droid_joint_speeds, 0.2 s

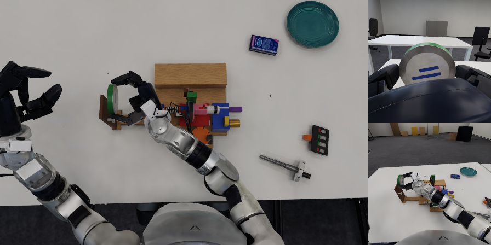R joints -53 14 42 38 41 26 -33, 350 204 192, -3 100 5, 100 3 4, 75, tips -23 36 119, -26 126 120, -53 46 56. L joints -21 47 32 -4 -7 11 -21, 318 262 390, 59 -79 -16, 47 18 87, 23, tips 7 68 123, 13 106 121, 51 52 62. Camera 147 23 832, 22 1 -98, 3 -100 0

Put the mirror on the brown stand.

[0.00, 0.03, 0.09, 0.07, 0.06, -0.03, -0.05, 0.36, 0.000, 0.000, 0.000, 0.000, 0.000, 0.000, 0.000, 0.000, 0.000, 0.00, 0.00, 0.00, 0.00, 0.00, 0.00, 0.00, 0.69, 0.000, 0.000, 0.000, 0.000, 0.000, 0.000, 0.000, 0.000, 0.000]
